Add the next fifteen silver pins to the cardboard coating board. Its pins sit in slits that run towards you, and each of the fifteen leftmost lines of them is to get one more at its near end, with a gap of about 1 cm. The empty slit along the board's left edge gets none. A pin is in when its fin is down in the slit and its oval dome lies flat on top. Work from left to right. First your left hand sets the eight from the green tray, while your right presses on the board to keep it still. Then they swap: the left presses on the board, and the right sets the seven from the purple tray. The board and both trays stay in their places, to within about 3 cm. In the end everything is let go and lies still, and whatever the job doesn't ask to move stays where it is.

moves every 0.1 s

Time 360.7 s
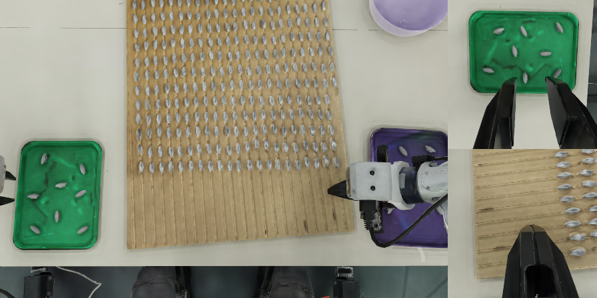C577 R543671271430571501502501600000e582631224 L430657268546589500500500400025e421610221

L492502496499500504500e501492499
Re502495500 L493501498e501492500
Re502495500 L495500498
L497501498499497499500
L496499500
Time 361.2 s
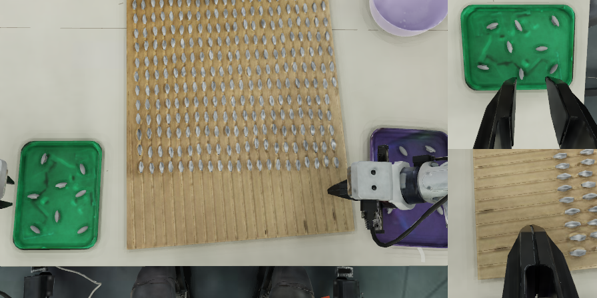C577 R543671271429570501503501600000e582630224 L429658267543590498498499400025e421609221

L496498501
L496498501
L496498501
L496498501
L496498501
L496499501
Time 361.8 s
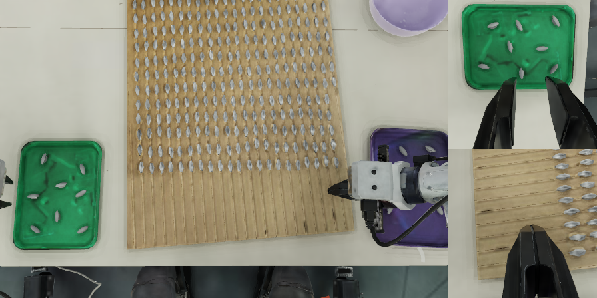C577 R543670272429570501503501600000e582630224 L429658267544590499499499400025e421609221

L497499501
hold
hold
hold
R505507500 L506510496501499494500
R510513500 L513520492501497487500
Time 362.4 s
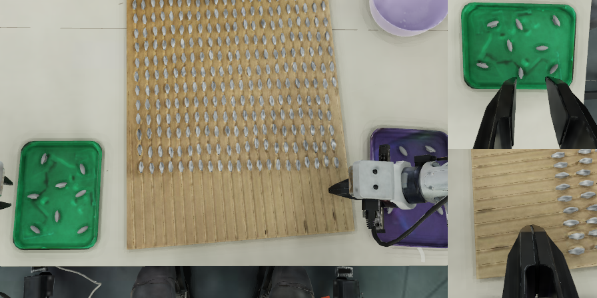C577 R544671272428570502504501600000e582630225 L429660266547588500501499400025e421609221

R512519500 L519528490502497483500
R512520499 L520528492502497483500
R509517498 L517523494502498487500
R506511498 L513519495502498488500
R502507498e501497503 L509517495501498490500
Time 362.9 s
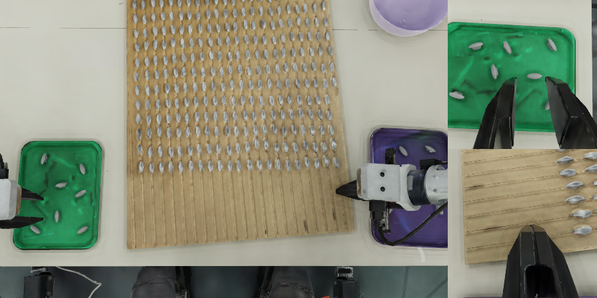C577 R548677272429570503504501600000e580633225 L436670262565576503505500400025e421616219

R500505499e501495503 L507516495501498491500
R499504498 L505512495500498493500
R498504498 L505510496500499494500
R499505499 L503509497500499496500
R499506499 L502510497
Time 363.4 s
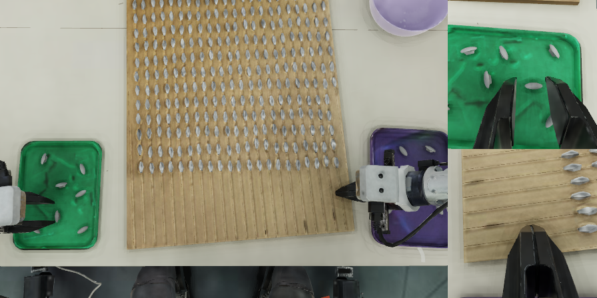C577 R548679272429570502504501600000e581632226 L439675262572570507508502400025e421622219

R499506499 L500508497
R499507499 L500506497
R500510498 L500504496
R500510498 L501503497e500496504
R500509497 L501503497e500496504
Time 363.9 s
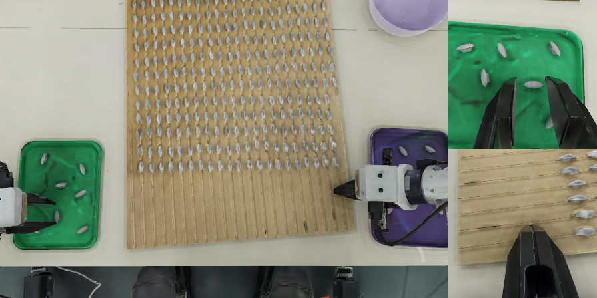C577 R547679273427569503503499600000e580633226 L439676262572569507507502400025e422622220

R500509496498500498500 L501502497
R500509496498500498500 L500503496
R501509496497501498500 L499501498
R501509496497501498500 L499501498
R500509496497501498500 L499501498
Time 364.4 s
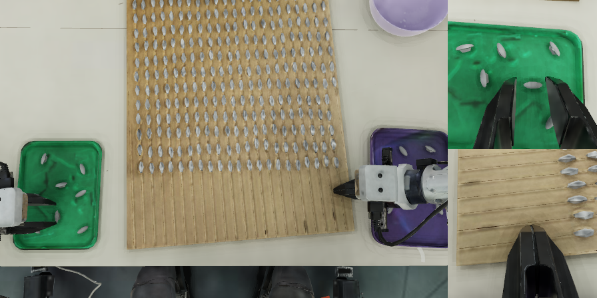C577 R547679273427569503502498600000e580633226 L439676261572569507508501400025e422622221

R501509496497501498500 L500501498
R501509496497501498500 L501501498
R501509496497501498500 L501501498
R500509496497501498500 L500501497
R500509496497501498500 L500502498
R501509496497501498500 L500502498
R501509496497501498500 L501502497
R501509496497501498500 L501504497498501500500
R501509496498501498500 L500507497
R501509495498501498500 L500508496
R501509496498501498500 L499510495
R501509496497501498500 L500510496
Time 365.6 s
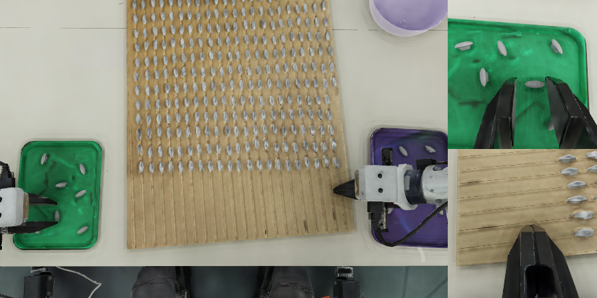C577 R547679273427569503502498600000e580633226 L439678262572569507508502400025e422623221

R501509496497501498500 L500509496
R501509495497501498500 L500505496
R500509495497500498500 L500504496
R501509496497501498500 L501503496
R501509495497501498500 L501503496
R501509495497501498500 L501503496
R501509496497501498500 L500503496
R501509496497501498500 L500503496
R501509495497501498500 L500503496
R501509496497501498500 L500503496
R501509496497501498500 L500503496
R501509495497501498500 L501503496
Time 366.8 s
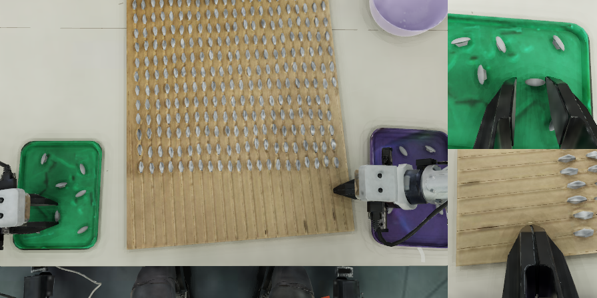C577 R547679273427569503502498600000e580633226 L438679261572569507508501400025e422624221

R501509495497501498500 L501503496
R501509496497501498500 L501503496
R501509496497501498500 L501503494
R501509495497501498500 L502503492
R501509495497501498500 L501503493
R501509496497501498500 L501502495
R501509496497501498500 L501503496
R501509495497501498500 L501505496
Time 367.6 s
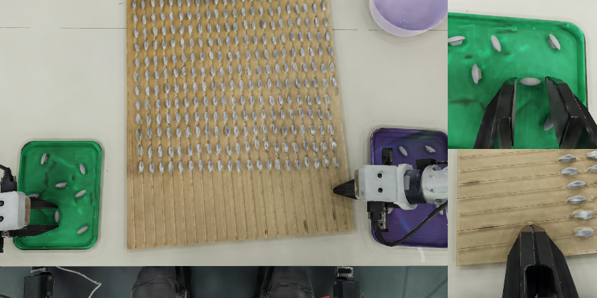C577 R547679273427569503502498600000e580633226 L438679260572569507508501400024e422624221

R501509495497501498500 L500505496
R501509495497501498500 L500504496
R501509495497501498500 L500503496
R501509496497501498500 L501503496
R501509496497501498500 L501503496
R501509495497501498500 L500503496
R501509495497501498500 L500503496
R501509496497501498500 L500503496
R501509495497501498500 L501503496
R501509495497501498500 L501503496
R501509496497501498500 L501503496
R501509496497500498500 L500503496
R501509495497501498500 L500503496
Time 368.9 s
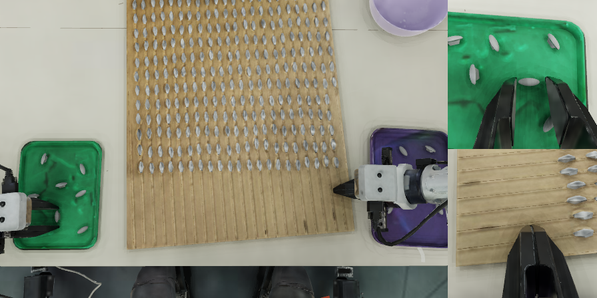C577 R547679273428569503502498600000e580633226 L439680260572569506508501400024e422624221

R501509495497500499500 L500502497
R500509495 L501502498
R501509495497501498500 L501502498
R500508495497501498500 L501502498
R501509495497501498500 L501502498
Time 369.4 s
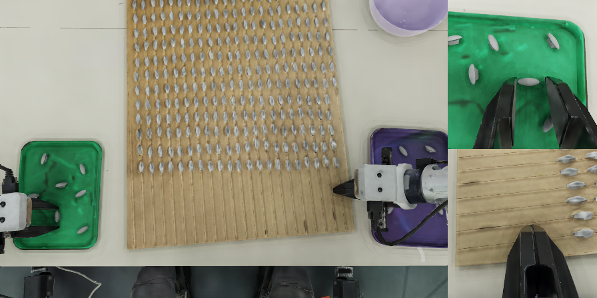C577 R547679273427569503502498600000e580633227 L439680260572569506507501400024e422624221

R501509495497501498500 L501502498
R501509495497501498500 L501502498
R501509495497501498500 L501502498
R501509495497501498500 L501501498
R501509495497501498500 L500501498
R501509495497501498500 L500501498
R501509495497501498500 L500501498
R501509495497501498500
R501509495497501498500 L500501498499500500485
R501509495497501498500 L499501498499500500485
R501509495497501498500 L499501498498500501492
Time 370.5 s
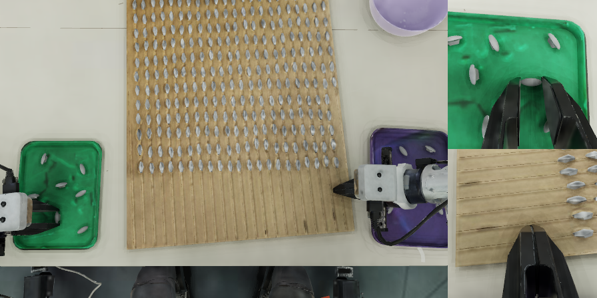C577 R547679273428569503502498600000e580633227 L439680260572570506507501400018e422624221

R501509495497501498500 L500501498499500500493
R501509495497501498500 L500501498499500500493
R501509495497501498500 L499501499499500500493
R501509495497501499500 L500496498
R501509495 L500491498
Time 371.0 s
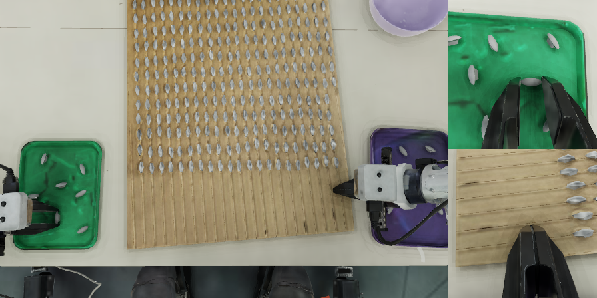C577 R547679273428569503502498600000e580633227 L438680260571570505507500400018e422623221

R501509495497501498500 L508487502499500508490
R501509495497501498500 L516485508499500515490
R501509495497500498500 L527488509498501521490
R501509495497501498500 L536494510497501521490
R501509495497501498500 L539496512498500521490
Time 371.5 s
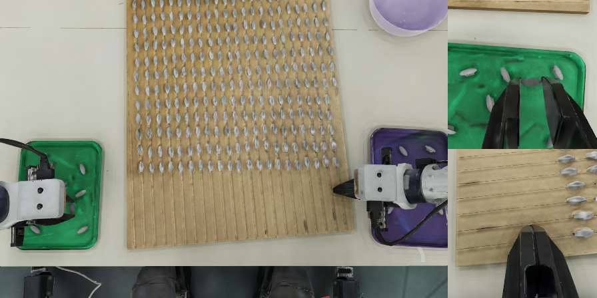C577 R547679273428569503502498600000e580633227 L448674264553584503506500400017e421611221

R501508495497501499500 L537498513498499522490
R501509495497501498500 L524498509499499517490
R501509495497501498500 L522499508499499517490
R501509495497501498500 L525498511499499519490
R501509495497501498500 L523498509499500515490
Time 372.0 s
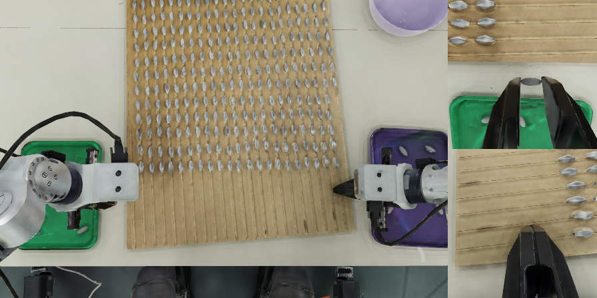C577 R547679273428569503502498600000e580633227 L463672269532595501504500400017e424617231

R501509495497501498500 L515500507498498517490
R501509495497501498500 L513501506498498517490
R501509495497501498500 L520500509500500515490
R501509495497501499500 L512502506500498515490
R501509495497501499500 L510502506500499514490
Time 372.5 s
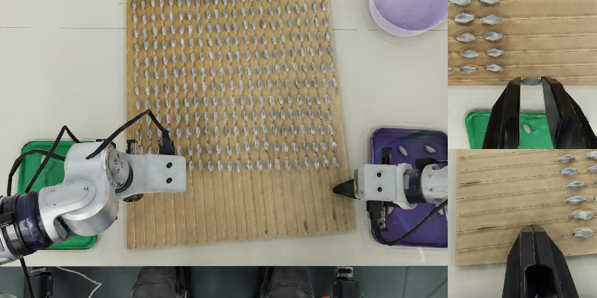C577 R547679273428569503502498600000e580633227 L471673271510599499503498400017e434620247

R501509495497501498500 L509501506500499512490
R501509495497501498500 L506501506500499510490
R501509495497500498500 L505500506501499508490
R501509495497501498500 L501501505502500505490
R501509495497501498500 L498503504502500502490
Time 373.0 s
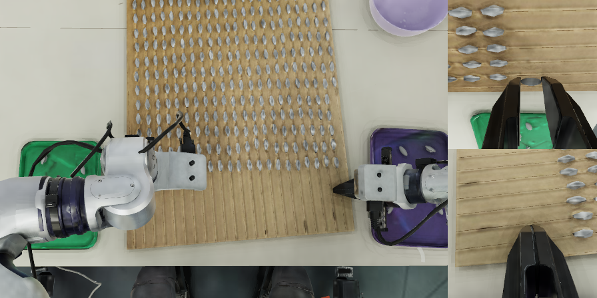C577 R547679273428569503502498600000e580633227 L473674272497600497504497400017e442619254

R501509495497501499500 L496504504
R501509495497501498500 L498503505
R501509495497501498500 L500500506503501500490
R501509495497501498500 L502498505503501500490
R501509495497501498500 L502497505
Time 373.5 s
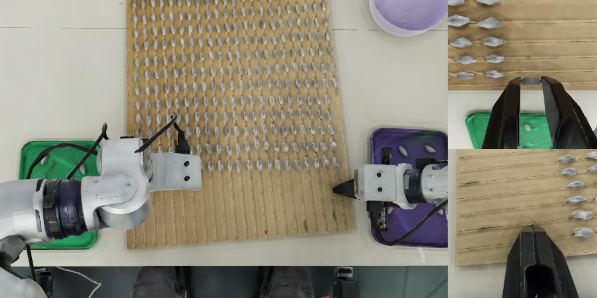C577 R547679273428569503502498600000e580633227 L471676272497600496506497400017e441620253

R501509495497501498500 L503497505503501499490
R501509495497501498500 L503497505503501499490
R501509495497501498500 L503497505503501499490
R501509495497501498500 L503496505503501499490
R501509495497501499500 L503496505503501499490
R501509495497501499500 L503496505503501499490
R501509495497501499500 L503496505503501499490
R501509495497501498500 L503497505503501499490
R501508495497501498500 L503497504
R501508495497500498500 L502498504
R501509495497501498500 L502498503
R501509495497501498500 L503498503
R501509495497501498500 L502498503
R501509495497501498500 L502498503
R502509495497501498500 L503498503
R501509495497501498500 L502498503
R501509495497501498500 L502498503
R501509495497501498500 L503498503
R501509495497501499500 L502498503
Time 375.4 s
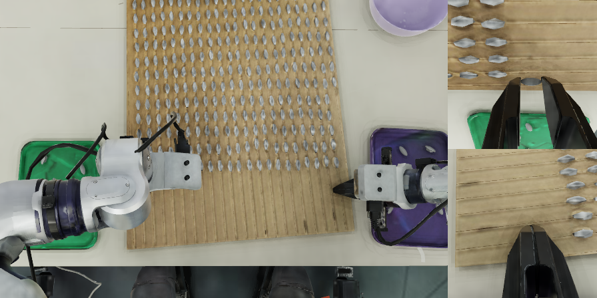C577 R547679273428569503502498600000e580633227 L471676273497600498506498400017e441620253

R501509495497501498500 L503501504502500500490
R501509495497501498500 L503504504503499500490
R501509495497500499500 L503506505504498500490
R501509495497501499500 L502503505504498500490
R501509495497501498500 L503500505503499500490
R501508495497501498500 L502498505
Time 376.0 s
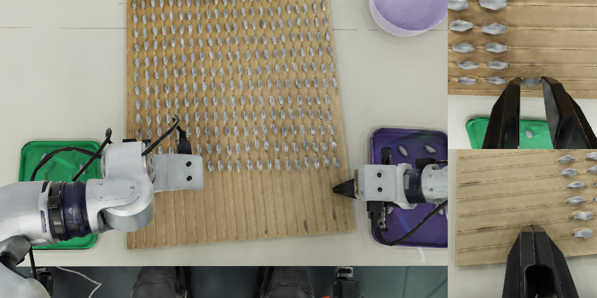C577 R547679273427569503502498600000e580633227 L472678273497600499508500400017e442622253

R501509495497501498500 L502498504
R501509495497501498500 L502498504
R502509495497501498500 L502498503
R502509495497501498500 L502498503
R501509495497501498500 L502498503
R502509495497501498500 L502498503
R501509495497501498500 L502498503
R501509495497501498500 L502498503
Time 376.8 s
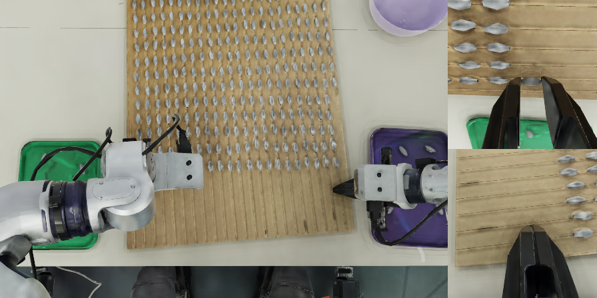C577 R547679273427569503502498600000e580633227 L472678273497600500508500400017e442622253

R502509495497501498500 L502498502
R502509495497501498500 L502499502
R501509495497501498500 L502499501
R502509495497501498500 L501499501
R502509495497501498500 L501499502
R501509495497501498500 L501499501
R502509495497501498500
R502509495497501498500
R501509495497501498500
R501509495497501498500
R502509495497501498500
R502509495497501498500 L498501501
R501509495497501498500 L496502500500499500490
R501509495497501498500 L495504499
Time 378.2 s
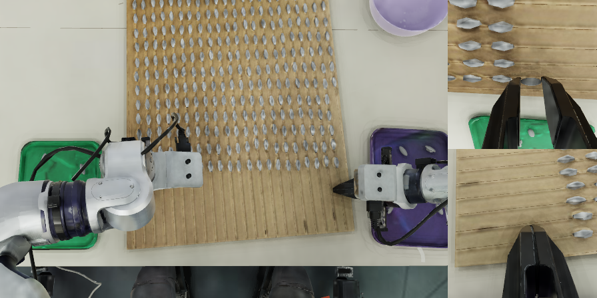C577 R547679273427569503502498600000e580633227 L471678274497600501509501400017e442622253

R502509495497501498500 L495505498
R502509495497501498500 L496504499
R501509495497501498500 L497503499
R501509495497501498500 L498503499
R501509495497501498500 L498503499
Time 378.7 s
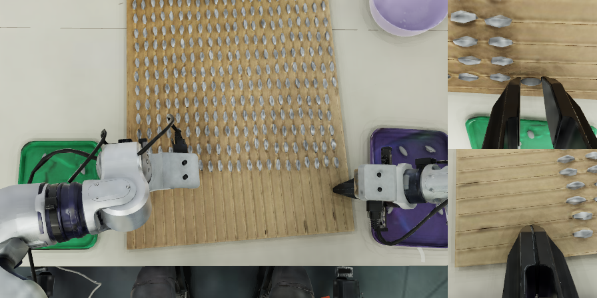C577 R547679273427569503502498600000e580633227 L470679274497600501509501400017e441623252

R502509495497501498500 L498502499
R502509495497501498500 L498502499
R502509495497501498500 L498502499
R502509495497501498500 L499502499
R501509494497501498500
R501509495497501498500 L499502499
R501509495497501498500 L499502499
R502509495497501498500
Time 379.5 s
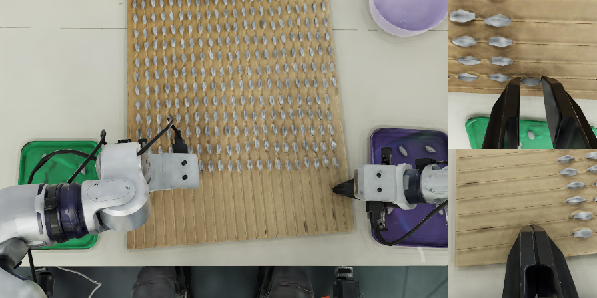C577 R547679273428569503502498600000e580633227 L470679274497600501509501400017e441623252

R502509495497501498500
R502509495497501498500
R502509495497501498500
R501509495497501499500
R501509495497501498500
R501509495497500498500 L499500500499499500514
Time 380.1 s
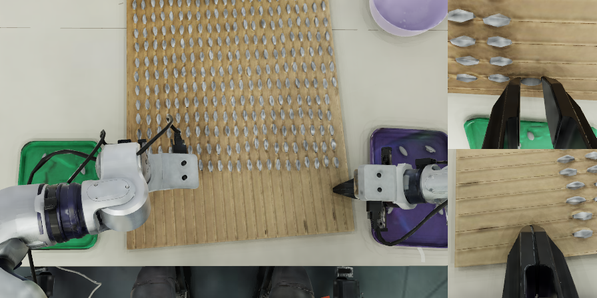C577 R547679273428569503502498600000e580633227 L470679273497600501509501400018e441623252

R501509494497500498500 L500500500499499500507
R502509495497501498500
R501509494497501499500
R502509494497501498500
R501509494497501498500
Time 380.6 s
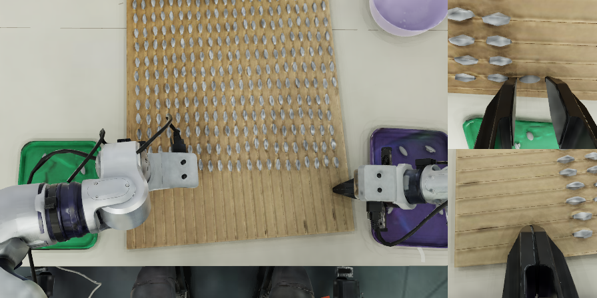C577 R547679273427569504502497600000e580633226 L470680273497600500510500400024e441623252

R501509494496500498500
R502509495496501498500 L500495500
R502509494496501498500 L500490500
R501508494497500499500 L491486501500497502500
R501508494497500499500 L483485501498494503500
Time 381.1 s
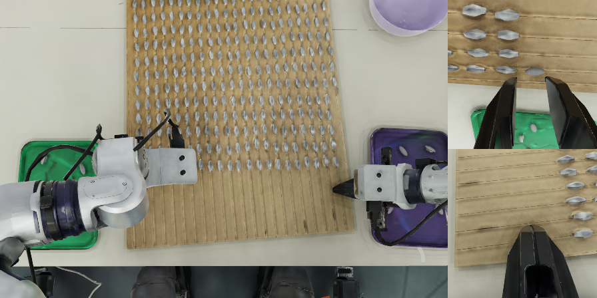C577 R547679273427569503502498600000e580633226 L469676275496600502511502401024e440621252

R502509494497500498500 L470488503497491505500
R501509494496501498500 L464493504496490505500
R501509494496501498500 L473498503497493504500
R501509494496501498500 L476500503497495503500
R502509494496501498500 L477501503497495503500
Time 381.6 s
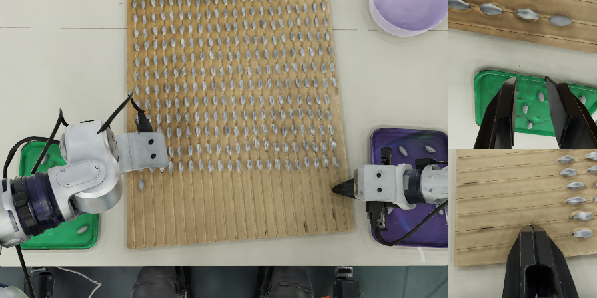C577 R547679273427569503502498600000e580633226 L457673277490599498522500402024e436616249

R502509494496501498500 L473501504498494503500
R502509494497501498500 L482501503499496502500
R502509494496501498500 L485502502499496502500
R502509495497501498500 L486504501498496503500
R502509494496501498500 L485505501498495503500
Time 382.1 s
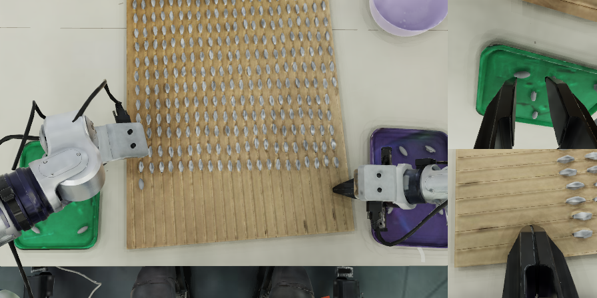C577 R547679273427569504503497600000e580633226 L450674279487599496528500404024e435615248

R502509494496500498500 L487505501498496503500
R502509494496501498500 L489504501499496502500
R501509494496500498500 L491504501499497502500
R501508494497500499500 L493505500
R502509494497501498500 L495507500
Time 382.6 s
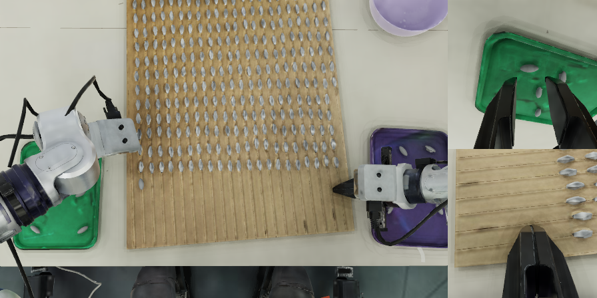C577 R547679273427569503502498600000e580633227 L447676279485599494532499405024e435616248

R501509494497500498500 L497507499
R501509494496501498500 L498504500
R502509494496501498500 L499501501
R502509494496501498500
R502509494496501498500
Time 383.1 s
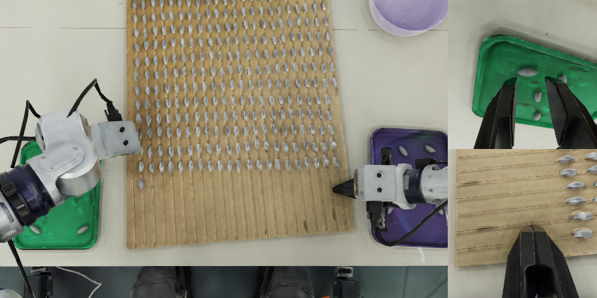C577 R547679273427569504502497600000e580633226 L446677279485599493532498405024e435617248

R502509494496501498500 L498500500
R502509494496501498500 L498500500
R502509494496501498500
R502509494496501498500
R502509494496501498500
R502509494496501498500
R502509494496501498500
R502509494496501498500
R502509494496501498500
R502509495496501498500 L501503501500499500500
R502509494496501498500 L502505502500498500500
R502509494496501498500 L502506502
R501508494497500498500 L501506502
R502509494497501498500 L501507501
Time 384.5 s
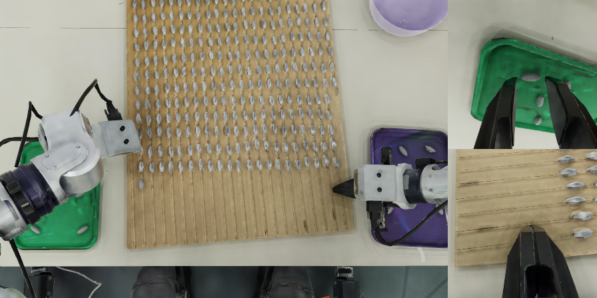C577 R547679273427569503503498600000e580633227 L446679279484599493534499406024e436618249

R502509494497501498500 L502505501
R502509494497501498500 L502503501
R502509494496501498500
R502509494496500498500
R502509494496501498500
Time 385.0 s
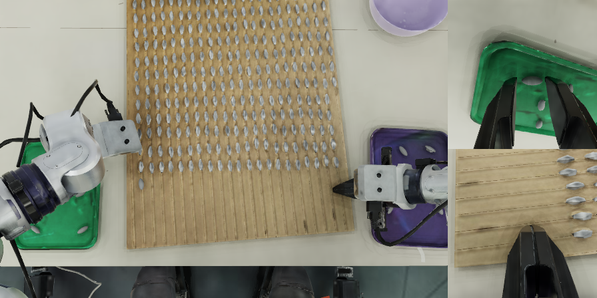C577 R547679273427569504503498600000e580633226 L446680280485599493534499406024e436619249

R502509494496500498500 L502501500
R501508494497500499500
R502509494497500498500
R501509494497501498500
R501509494496501498500
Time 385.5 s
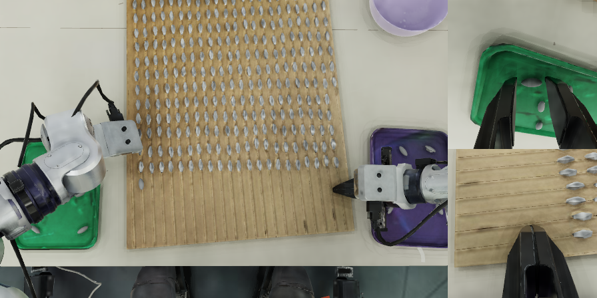C577 R547679273427569504502497600000e580633227 L447680280485599493534499406024e436619249

R502509494496501498500
R502509494496501498500
R502509494496501498500
R502509494496501498500
R502509494496501498500 L500500499500499500486
R502509494496501498500 L500500499500499500486
R502509494496501498500 L500500499500499500491
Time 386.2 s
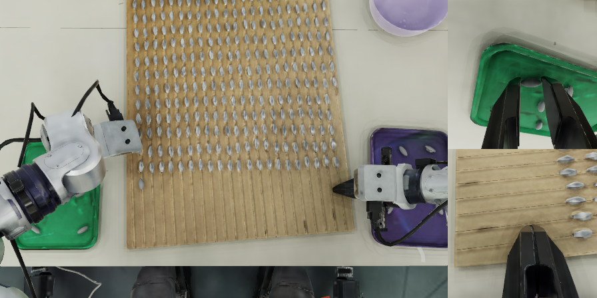C577 R547679273427569504502497600000e580633226 L447680280485599493534499406018e436619249

R502509494496501498500 L500500500499500500493
R502509494496501498500 L500500500499500500493
R502509494496501498500 L501500499499500500493
R502509494496501498500 L500495499
R502509494496501498500 L501490499
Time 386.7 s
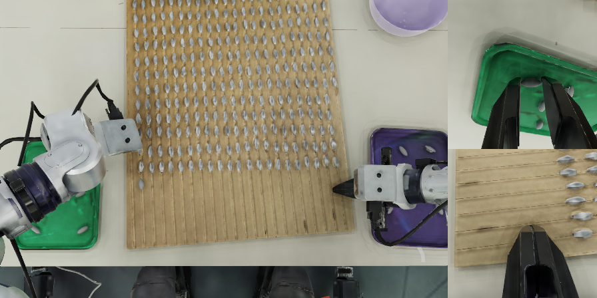C577 R547679273427569504502497600000e580633226 L447679280485599494535499406018e435619248

R502509494496501498500 L504487498502502493490
R502509494496501498500 L508487497505505487490
R502509494496501498500 L516489496507507481490
R502509494496501498500 L525490498508508479490
R502509494496501498500 L529491497508508479490
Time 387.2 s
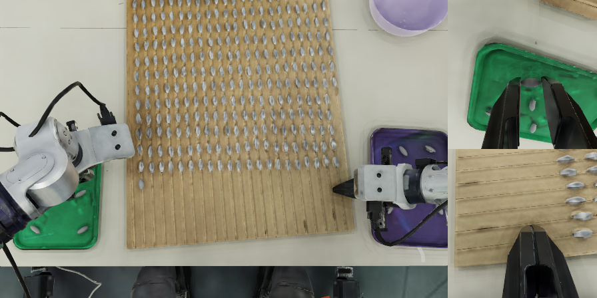C577 R547679273427569504502497600000e580633226 L450676278504600500530499405018e430617242

R502509494496501498500 L530490498508508479490
R502509494496501498500 L531491497508508478490
R502509494496501498500 L531492497507508478490
R502509494496501498500 L532493496507508478490
R502509494496501498500 L531493496507508478490
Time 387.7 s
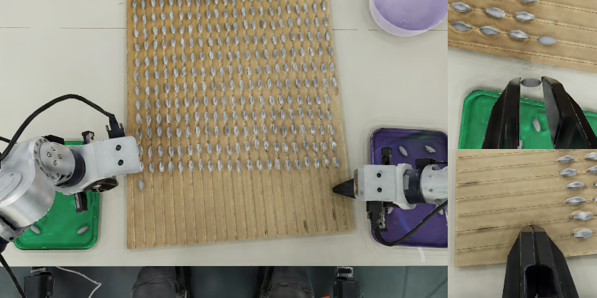C577 R547679273427569504502497600000e580633226 L462675275535594506520499402018e425619234

R502509494496501498500 L521494498505506485490
R502509494496501498500 L519494499504506485490
R502509494496501498500 L518496498503505486490
R502509494496501498500 L516497497502504486490
R502509494496501498500 L514497498503504487490
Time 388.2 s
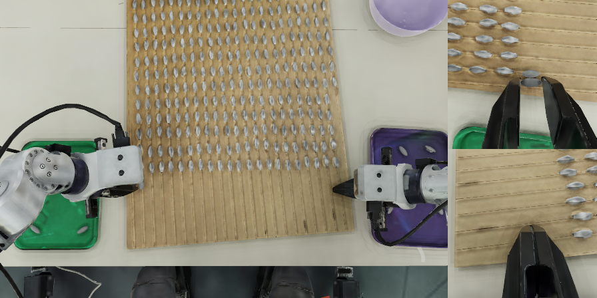C577 R547679273427569504502497600000e580633226 L469674274554584507513500401018e424621231

R502509494496501498500 L512498498503504487490
R502509494496501498500 L512499498502504486490
R502509494496501498500 L510498499502503489490
R502509494496501498500 L507500500501502494490
R502509494496501498500 L505503499500501497490
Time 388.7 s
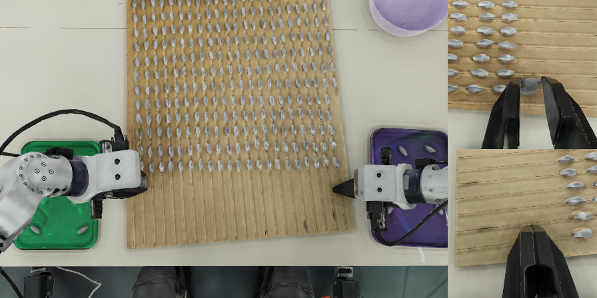C577 R547679273427569504502497600000e580633226 L473675274565576508510501400018e424623229

R502509494496501498500 L505506499
R502509494496501498500 L503505498
R502509494496501498500 L501503498
R502509494496501498500 L500501498
R502509494496501498500 L500501498
R502509494496501498500 L500501498
R502509494496501498500 L500501498
R502509494496501498500 L500501498
R502509494496501498500 L500501498
R502509494496501498500 L500500498
R502509494496501498500 L500500498
R502509494496501498500 L500500498
R502509494496501498500 L500500498
R502509494496501498500
R502509494496501498500
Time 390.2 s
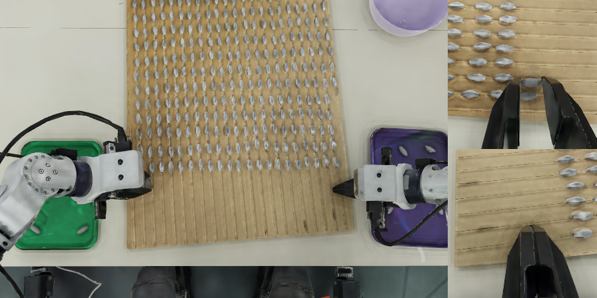C577 R547679273427569504503497600000e580633226 L474676274566575507510501400018e424625229

R502509494496501498500
R502509494496501498500
R502509494496501498500 L500503498500502500490
R502509494496501498500 L499506497500503500490
R502509494496501498500 L498508497500503500490
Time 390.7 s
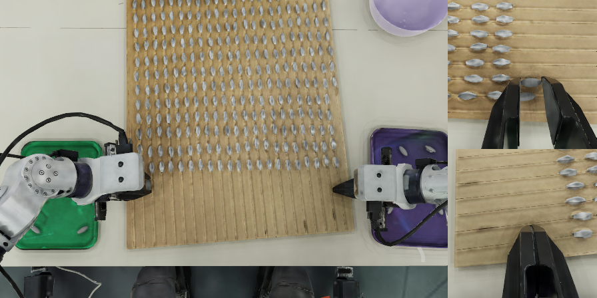C577 R547679273427569504503498600000e580633226 L474677273566575506508501400018e424625229

R502509494496501498500 L499508498
R502509494496501498500 L501506500
R502509494496501498500 L502505500
R502509494496501498500 L502504501
R502509494496501498500 L502504501
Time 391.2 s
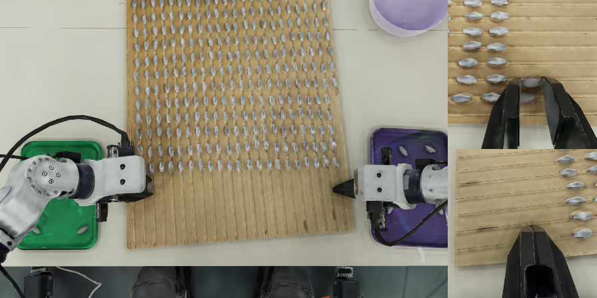C577 R547679273427569504503498600000e580633226 L474678273567574505506501400018e425626230

R502509494496501498500 L502504500
R502509494496501498500 L500504500
R502509494496501498500 L500502501
R502509494496501498500 L500502501
R502509494496501498500 L500502501
R502509494496501498500
R502509494496501498500
R502509494496501498500
R502509494496501498500
R502509494496501498500
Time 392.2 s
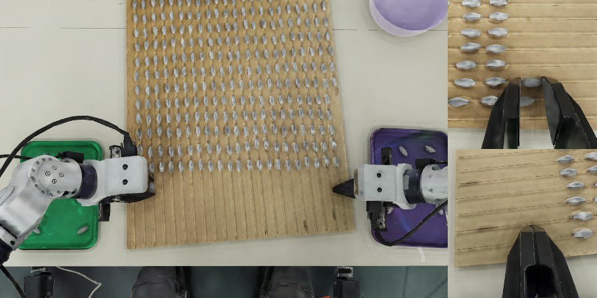C577 R547679273427569504503498600000e580633226 L475679273567574504506501400018e425627230

R502509494496501498500
R502509494496501498500
R502509494496501498500
R502509494496501498500
R502509494496501498500 L499501500500500501514
R502509494496501498500 L499501500500500501507
R502509494496501498500
R502509494496501498500
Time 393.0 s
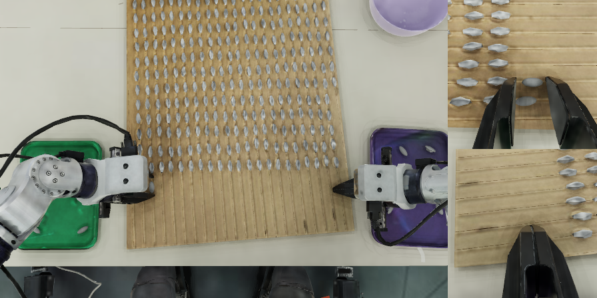C577 R547679273427569504503498600000e580633226 L475679273566575505506501400025e425627230

R502509494496501498500
R502509494496501498500
R502509494496501498500
R502509494496501498500 L500495499
R502509494496501498500 L500491499
R502509494496501498500 L493487497499493505500
R502509494496501498500 L488484496499487509500
